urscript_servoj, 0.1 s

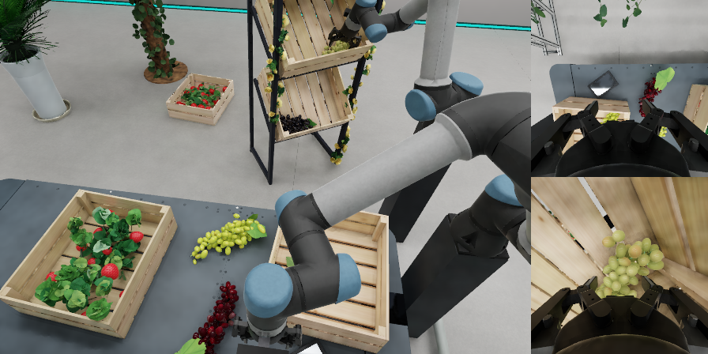R joints -239 -71 120 -164 -90 34, 422 -688 371, 23 -36 -90, -97 0 -25, 85. L joints -156 -54 84 -120 -90 -67, 577 652 343, 0 0 -100, 100 2 0, 85. Camera 549 861 1123, 10 -66 -74, -99 -15 0
servoj([-4.1756, -1.2393, 2.0899, -2.8663, -1.5623, 0.5879]) # right
rq_move(0) # right
servoj([-2.7290, -0.9342, 1.4586, -2.0919, -1.5717, -1.1745]) # left
rq_move(1) # left

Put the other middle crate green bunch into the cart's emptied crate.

servoj([-4.1757, -1.2331, 2.0894, -2.8733, -1.5629, 0.5877]) # right
